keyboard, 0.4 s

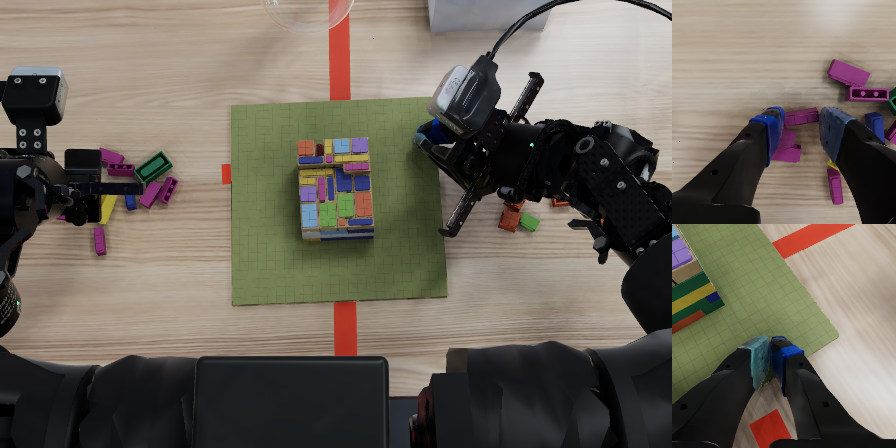R 67 829 334, -68 62 39, 50 0 86, 0. L -253 832 296, 1 92 40, 100 -1 -2, 23. Camera 849, -1 96 29, 100 1 0

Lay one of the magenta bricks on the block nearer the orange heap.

L> d2 r17 s1 x9
